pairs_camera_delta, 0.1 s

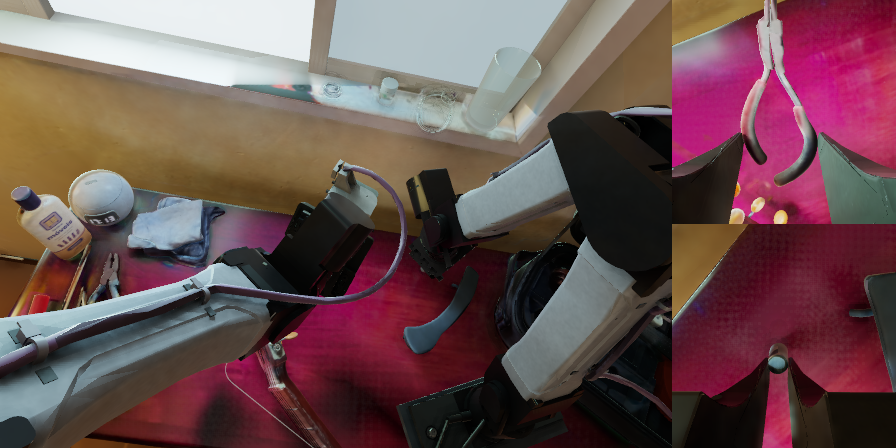R 180 78 735, 28 20 94, 60 73 -33, 13. L -23 55 574, 20 -21 96, 87 48 -8, 57. Camera 686, 15 -48 -87

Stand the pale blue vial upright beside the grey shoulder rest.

R: position x=+0 y=+0 z=+13 rotation rx=+1.2 ry=+2.1 rz=+0.9 grip=-13 | L: position x=+7 y=-4 z=-3 rotation rx=-0.1 ry=+1.2 rz=-0.4 grip=-11
